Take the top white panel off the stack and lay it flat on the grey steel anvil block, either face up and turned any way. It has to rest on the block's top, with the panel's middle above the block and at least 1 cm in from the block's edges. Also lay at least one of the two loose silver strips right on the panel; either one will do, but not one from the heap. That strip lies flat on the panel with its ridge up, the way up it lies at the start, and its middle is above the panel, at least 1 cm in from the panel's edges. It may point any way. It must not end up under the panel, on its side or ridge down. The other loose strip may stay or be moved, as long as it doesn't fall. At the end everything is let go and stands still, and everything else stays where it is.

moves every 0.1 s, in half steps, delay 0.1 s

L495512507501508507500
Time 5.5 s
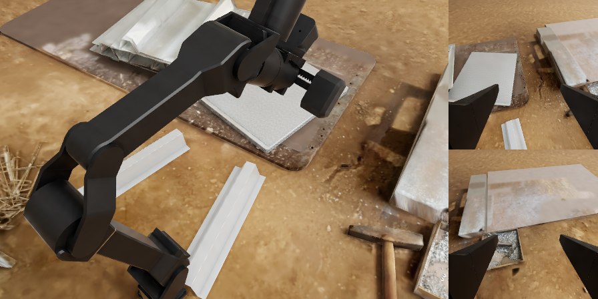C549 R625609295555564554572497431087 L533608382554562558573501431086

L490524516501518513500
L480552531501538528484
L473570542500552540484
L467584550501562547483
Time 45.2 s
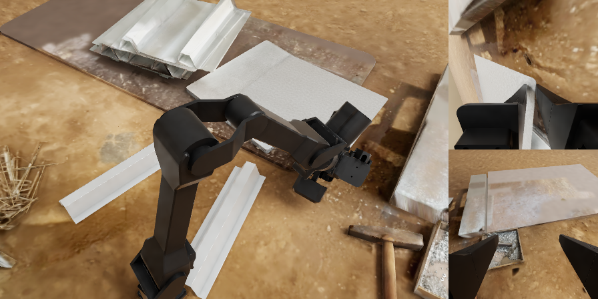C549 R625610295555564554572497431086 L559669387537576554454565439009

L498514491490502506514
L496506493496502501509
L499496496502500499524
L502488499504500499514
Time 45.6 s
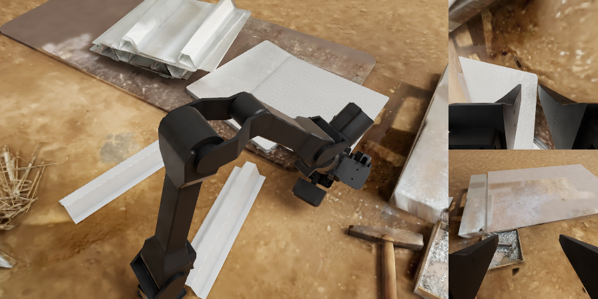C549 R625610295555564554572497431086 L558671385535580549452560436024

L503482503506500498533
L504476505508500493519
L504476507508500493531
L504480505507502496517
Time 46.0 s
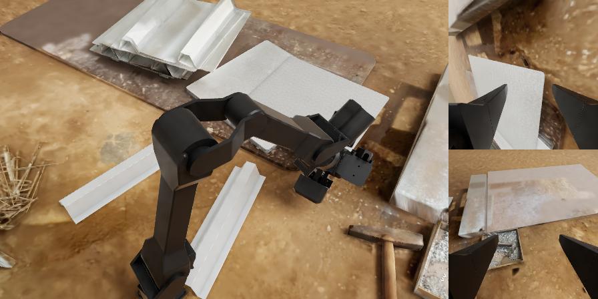C549 R625610295555564554572497431086 L559667386537577552454564438065

L503484503506502498518
L501490502503500497505
L500498500502500499505
hold
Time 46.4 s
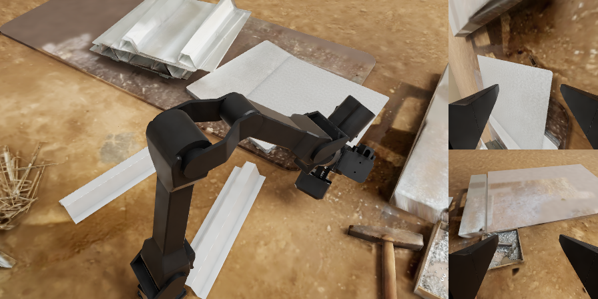C549 R625610295555564554572497431086 L560664387539574555455567441085

hold
hold
hold
L487500509503496500500
L473500518504492499500
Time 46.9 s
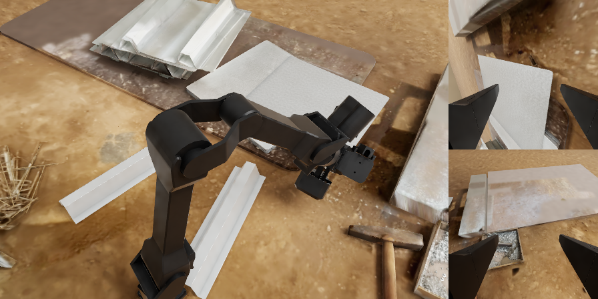C549 R625610295555564554572497431086 L559664387539574555456567441085

L445496540510486494500
L424494553513480491500
L417496557515478492500
L421498556515480492500
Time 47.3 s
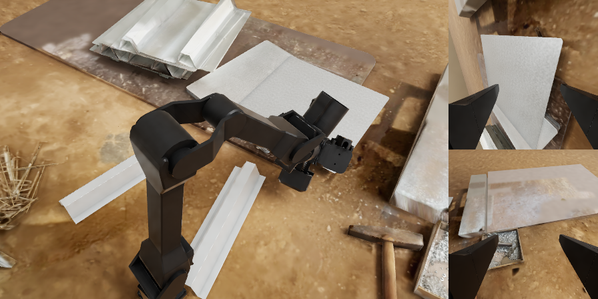C549 R625610295555564554572497431086 L548664395535568564465573441085

L445502538510488494500
L469506522505492496500
L490504506
L497500503
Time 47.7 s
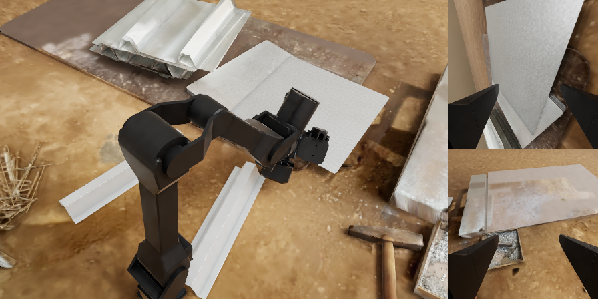C549 R625610295555564554572497431086 L538664401532563571473578444085

hold
hold
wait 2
L500504500
L500508500
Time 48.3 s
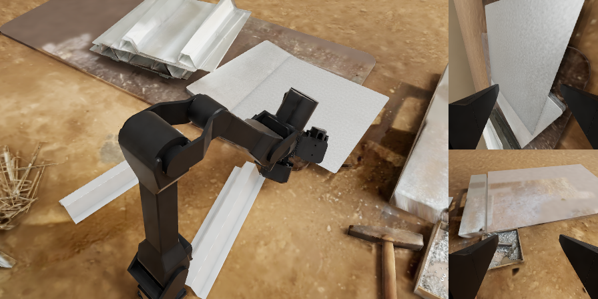C549 R625610295555564554572497431086 L538664402532563571473578443085

L500512500503500500500
L500512500
L500510500
L500510500
